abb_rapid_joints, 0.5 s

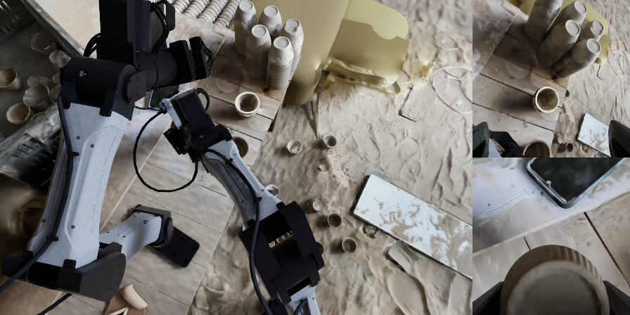R joints 62 127 100 -24 -6 -8, 256 306 69, 20 60 -78, 95 -31 0, 67. L joints 21 68 82 -58 14 -22, 310 284 301, 73 2 -68, 42 -80 43, 88. Camera 48 13 785, 28 17 -94, 53 -85 0
T_ROB_R: MoveAbsJ [61.7,127.1,99.9,-24.3,-6.4,-8.0], vmax, fine, tool0;
T_ROB_R: g_MoveTo 66.7;
T_ROB_L: MoveAbsJ [20.6,68.3,82.4,-58.3,13.8,-22.5], vmax, fine, tool0;
T_ROB_L: g_MoveTo 87.9;

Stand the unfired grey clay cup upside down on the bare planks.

T_ROB_R: MoveAbsJ [61.6,127.8,99.5,-25.1,-6.6,-8.0], vmax, fine, tool0;
T_ROB_R: g_MoveTo 63.0;
T_ROB_L: MoveAbsJ [20.1,67.8,82.8,-55.3,12.3,-21.7], vmax, fine, tool0;
T_ROB_L: g_MoveTo 87.7;
